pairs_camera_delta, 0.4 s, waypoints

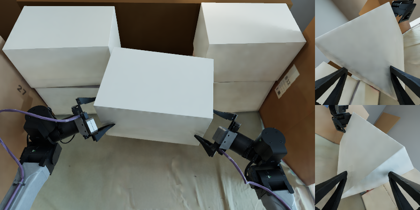R 149 60 663, -80 -47 37, 43 -88 -19, 90. L -166 22 679, 87 -37 32, 33 93 19, 90. Camera 941, 2 -52 -85

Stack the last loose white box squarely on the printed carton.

R: position x=-25 y=-27 z=+1 rotation rx=+3.3 ry=-1.7 rz=-4.5 | L: position x=-2 y=-15 z=+4 rotation rx=+1.0 ry=+2.4 rz=+3.6 grip=+1
